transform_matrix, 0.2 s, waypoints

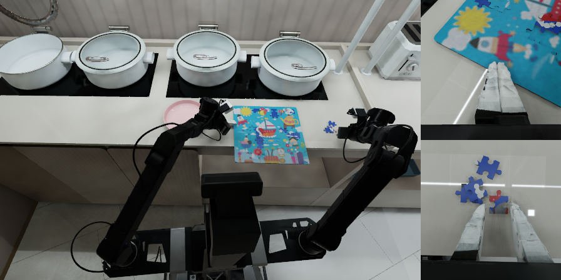R 405 -553 32, 66 -5 -75, -8 -100 0, 32. L 489 -102 14, 36 -79 -50, -91 -41 -1, 0. Camera -113 44 809, 54 -4 -84, -6 -100 0
right matrix: 0.747 -0.078 0.660 0.405 -0.058 -0.997 -0.052 -0.553 0.662 0.000 -0.750 0.032; gripper: 0.032
left matrix: 0.199 -0.913 0.356 0.489 -0.461 -0.407 -0.789 -0.102 0.865 -0.007 -0.502 0.014; gripper: 0.000

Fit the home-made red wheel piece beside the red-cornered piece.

right matrix: 0.739 -0.069 0.670 0.401 -0.053 -0.998 -0.045 -0.555 0.671 -0.003 -0.741 0.032; gripper: 0.033
left matrix: 0.198 -0.913 0.356 0.489 -0.460 -0.407 -0.789 -0.102 0.866 -0.008 -0.501 0.014
